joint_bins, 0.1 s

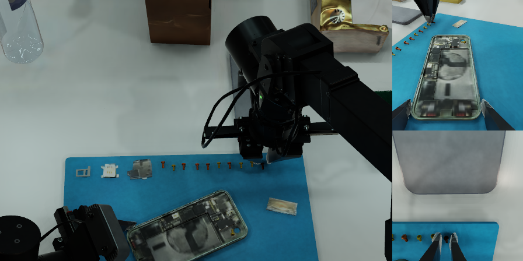R joints 24 133 107 -65 1 23, 406 -113 21, 0 0 -100, 4 -100 0, 11. L joints -27 108 21 58 35 20, 275 52 12, 38 -83 -41, -91 -41 0, 73. Camera 3 0 860, 47 -2 -88, -1 -100 2

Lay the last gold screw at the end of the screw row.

131 122 122 128 128 128 56 128 128 128 128 128 128 182
